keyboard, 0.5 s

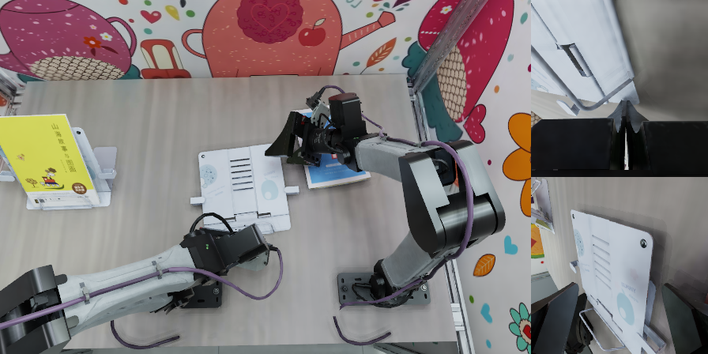R 33 753 338, -79 55 29, 60 79 12, 86. L -140 794 147, -4 91 42, -14 41 -90, 0. Camera 810, -1 94 35, 100 1 0

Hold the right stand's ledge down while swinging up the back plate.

L> d1 r1
